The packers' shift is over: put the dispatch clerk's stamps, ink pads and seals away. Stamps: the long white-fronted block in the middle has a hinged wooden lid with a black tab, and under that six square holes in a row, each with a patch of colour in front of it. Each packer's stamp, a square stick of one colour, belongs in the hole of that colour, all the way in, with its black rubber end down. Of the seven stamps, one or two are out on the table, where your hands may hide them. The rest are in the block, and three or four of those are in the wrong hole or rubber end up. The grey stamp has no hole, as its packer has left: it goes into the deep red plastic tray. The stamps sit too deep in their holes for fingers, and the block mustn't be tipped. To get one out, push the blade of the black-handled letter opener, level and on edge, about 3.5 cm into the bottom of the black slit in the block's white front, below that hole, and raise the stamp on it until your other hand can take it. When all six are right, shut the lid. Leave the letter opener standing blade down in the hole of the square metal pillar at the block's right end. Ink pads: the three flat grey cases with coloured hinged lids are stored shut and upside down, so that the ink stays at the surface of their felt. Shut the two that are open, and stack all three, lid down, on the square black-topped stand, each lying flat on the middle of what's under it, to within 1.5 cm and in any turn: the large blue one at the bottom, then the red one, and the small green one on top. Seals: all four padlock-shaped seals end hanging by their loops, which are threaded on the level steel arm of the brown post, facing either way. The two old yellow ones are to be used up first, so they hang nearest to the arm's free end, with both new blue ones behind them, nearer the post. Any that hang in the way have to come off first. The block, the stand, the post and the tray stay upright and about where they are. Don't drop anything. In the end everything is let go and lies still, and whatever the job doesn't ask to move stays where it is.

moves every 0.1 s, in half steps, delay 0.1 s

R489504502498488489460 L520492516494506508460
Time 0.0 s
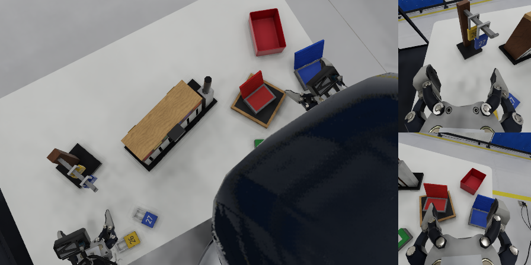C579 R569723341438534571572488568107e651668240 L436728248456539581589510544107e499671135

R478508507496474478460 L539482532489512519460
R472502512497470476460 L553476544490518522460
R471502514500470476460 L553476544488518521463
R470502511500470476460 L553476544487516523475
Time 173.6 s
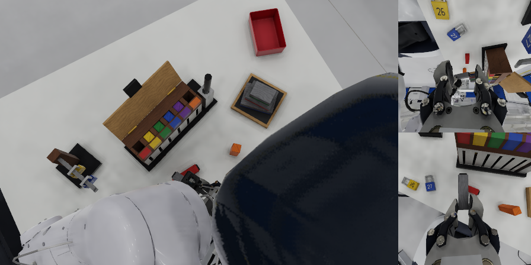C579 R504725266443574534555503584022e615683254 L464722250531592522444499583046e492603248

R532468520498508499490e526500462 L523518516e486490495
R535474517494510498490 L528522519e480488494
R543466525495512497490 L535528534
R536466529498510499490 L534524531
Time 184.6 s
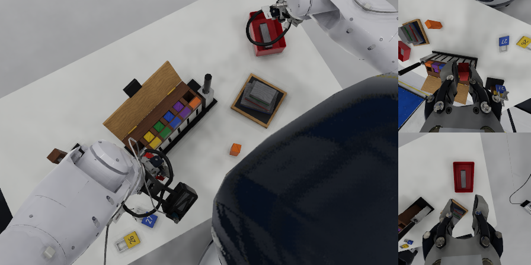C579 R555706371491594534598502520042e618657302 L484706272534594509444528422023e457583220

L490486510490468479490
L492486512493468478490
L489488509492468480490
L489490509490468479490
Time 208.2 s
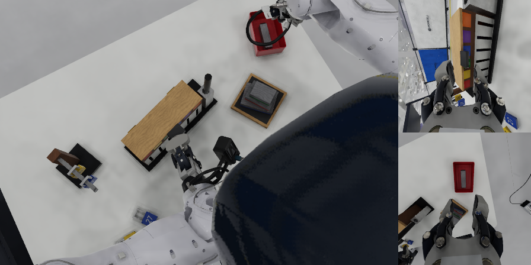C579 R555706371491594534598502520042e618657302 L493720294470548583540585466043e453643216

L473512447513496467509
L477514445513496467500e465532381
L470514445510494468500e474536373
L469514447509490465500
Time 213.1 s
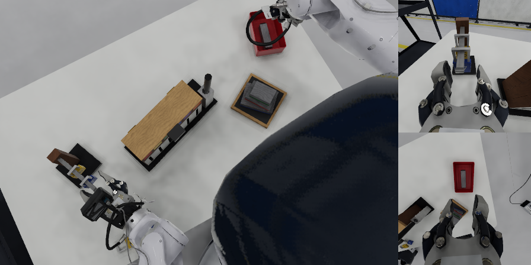C579 R555706371491594534598502520042e618657302 L437730270422522559560501580054e489681161

L493500500500500500460
L499500502500500500460
L500498500499500502460
L498498499499500502467
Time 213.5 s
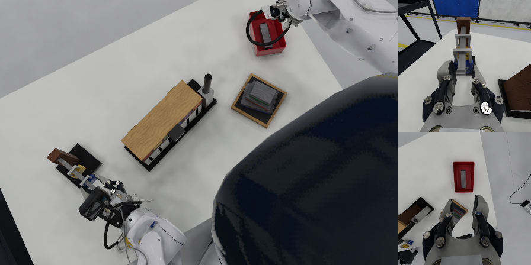C579 R555706371491594534598502520042e618657302 L436730270422522558560501580034e490682162

L499500502500500500467
L499498502502500501467
hold
hold
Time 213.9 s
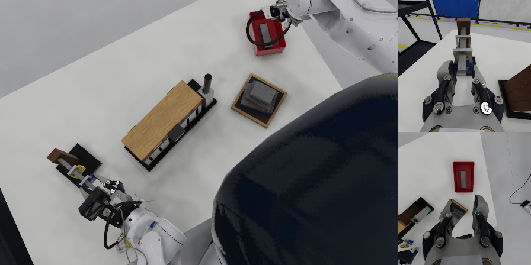C579 R555706371491594534598502520042e618657302 L436730270422521558560501580034e490682161

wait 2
L509490494
L516478487
L535482473
L552494463
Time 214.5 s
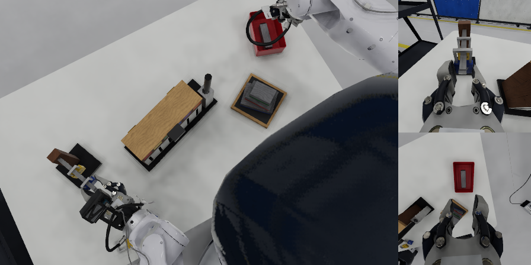C579 R555706371491594534598502520042e618657302 L438727268421521558559501580034e491681159

L561506457497506491490e548490448
L560506459496508481490e545486441
L550506459498506472490
L547506467499510466490
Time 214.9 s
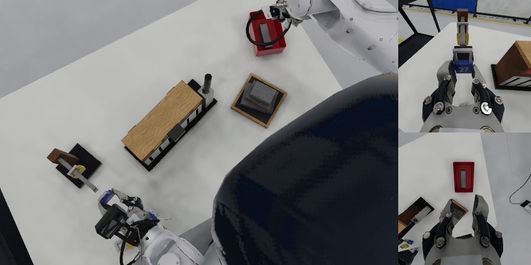C579 R555706371491594534598502520042e618657302 L452729259428532561563494578034e498678148

L541504475501510464490
L540504481501508464490e514480461
L537504489503506463490e520484470
L534508489504502462490
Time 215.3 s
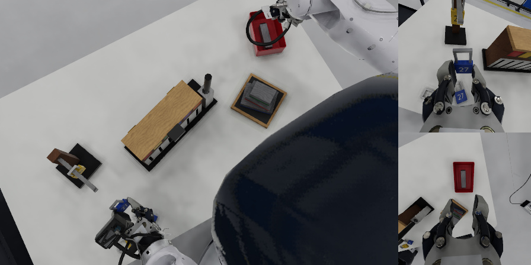C579 R555706371491594534598502520042e618657302 L460731256442549565564478574034e499674140

L533506494506502463490
L532506496505502465490
L531508497505502465490
L530508499506502463490
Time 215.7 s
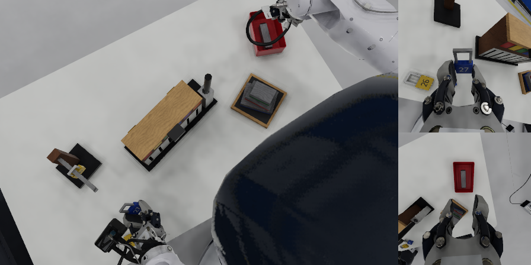C579 R555706371491594534598502520042e618657302 L468734255459561568556458572034e501672136

L530508499504500462490
L529508500503500463490
L532508503503496463490
L533510501502494462490
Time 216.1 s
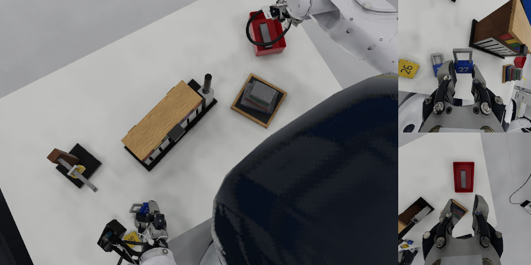C579 R555706371491594534598502520042e618657302 L475736255478568570541442570034e502671135

L536512501499492463490
L534514499497488466490
L536514501494484467490
L539514500489484466490
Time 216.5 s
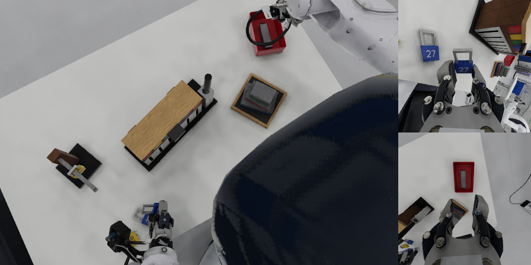C579 R555706371491594534598502520042e618657302 L483739255492573568519434573034e507673137

L539514503487482469490
L537514503485478473490
L539512503483478476490
L541512504480478476490
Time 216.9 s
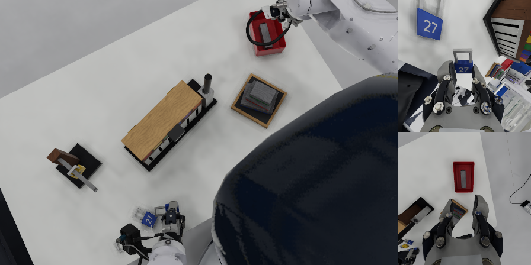C579 R555706371491594534598502520042e618657302 L491742254500581558494442581034e515676143

L542510507479476478490
L539510507480476479490e597506571
L532508510483480483490
L514504507491486489490
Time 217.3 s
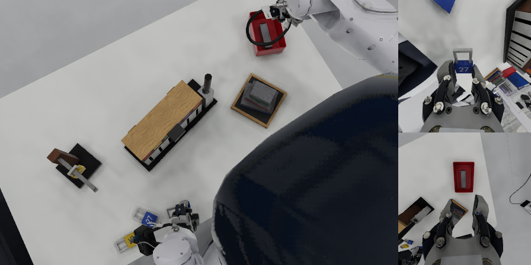C579 R555706371491594534598502520042e618657302 L499745255504590544471459587034e529678154

L503502502497494493490
L495502497
hold
hold
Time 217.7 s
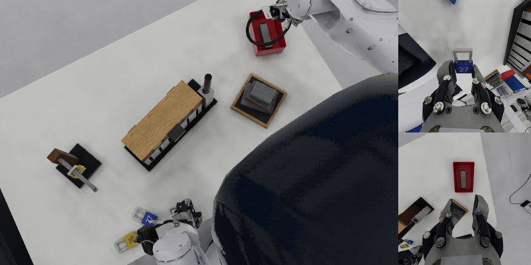C579 R555706371491594534598502520042e618657302 L500745255506590543468461586034e536677161

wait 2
L494498501497514508490
L489494502494528515490
L487490505493534517490
L487488505493536517490
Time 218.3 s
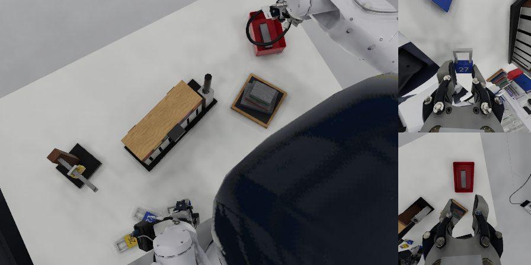C579 R555706371491594534598502520042e618657302 L498745255505592539482462591034e532679161

L485488507493536517490
L485490507493536517490e450514502
L485490507495536518490
L487490505493536517490
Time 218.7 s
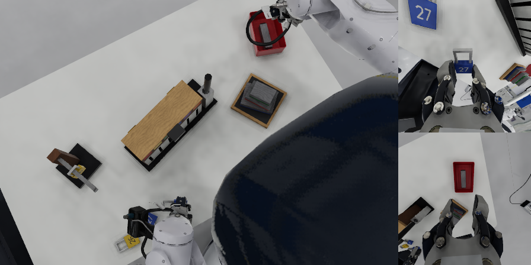C579 R555706371491594534598502520042e618657302 L495743256503594533510467594034e522682161

L488492504493536517490
L487492505493536517490e475506512
L488492504493536517490e491504516
L489490505494532515490
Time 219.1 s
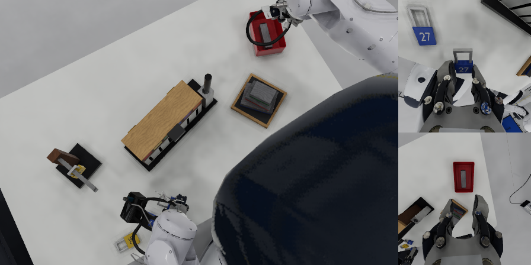C579 R555706371491594534598502520042e618657302 L492741256498596528538475589034e511684161

L488492504491534516490
L488494504491536516490
L489496505493538514490e474502513
L492498502491538513490e475502515
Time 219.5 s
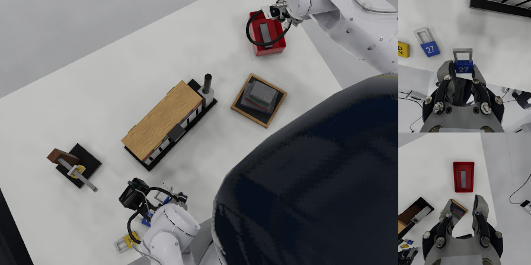C579 R555706371491594534598502520042e618657302 L489740257494597524562485577034e504684164

L497498501490536510490
L494500498488536511490
L496504499486536510490
L499506502487538508490
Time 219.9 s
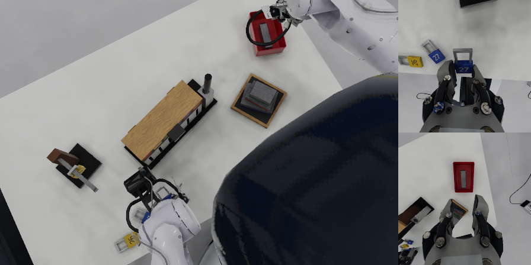C579 R555706371491594534598502520042e618657302 L488740257492598517583497556034e493683168

L502510497485538504490
L502512494482536505490e366460536
L496514495483538507490
L506516495482538502490
